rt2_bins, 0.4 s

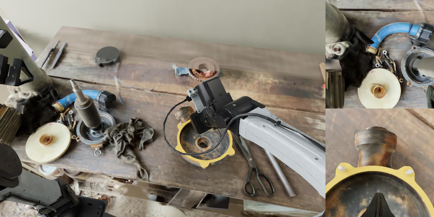R 334 -58 124, 43 23 -88, 60 -79 9, 0. L 270 482 310, 49 4 -87, 4 -100 -3, 98. Camera -21 8 709, 54 10 -84, 17 -98 0

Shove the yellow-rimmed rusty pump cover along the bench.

0 130 130 91 128 128 128 255 128 128 128 128 128 128 0
